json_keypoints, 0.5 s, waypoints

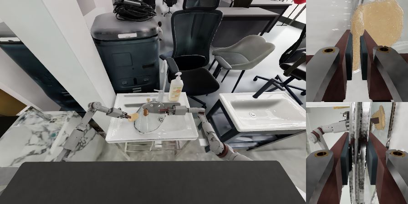R 577 -74 75, 1 100 -7, -2 -7 -100, 14. L 572 202 -12, 18 -59 -79, -2 -80 59, 7. Base. Head 0 52. Camera 115 -1 778, 62 -1 -78, -1 -100 0
{"right": {"points": [575.7, -194.1, 83.7, 577.0, -73.2, 91.9, 576.2, -75.7, 58.0]}, "left": {"points": [549.9, 272.2, 82.2, 571.4, 191.0, -4.4, 572.1, 212.4, -20.3]}, "base": [0.0, 0.0, 0.000], "head": [0.000, 0.906]}

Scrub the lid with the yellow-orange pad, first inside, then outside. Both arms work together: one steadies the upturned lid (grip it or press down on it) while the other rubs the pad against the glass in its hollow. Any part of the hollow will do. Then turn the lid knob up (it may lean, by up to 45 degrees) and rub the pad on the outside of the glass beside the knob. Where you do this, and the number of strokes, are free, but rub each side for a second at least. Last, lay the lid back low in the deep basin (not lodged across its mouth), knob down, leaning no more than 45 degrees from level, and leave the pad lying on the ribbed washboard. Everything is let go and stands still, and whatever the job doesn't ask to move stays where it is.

{"right": {"points": [574.0, -189.4, 85.5, 573.8, -69.0, 86.3, 573.6, -70.5, 66.4]}, "left": {"points": [555.9, 247.3, 96.0, 577.6, 169.9, 6.3, 577.9, 186.1, -5.4]}, "head": [0.000, 0.905]}
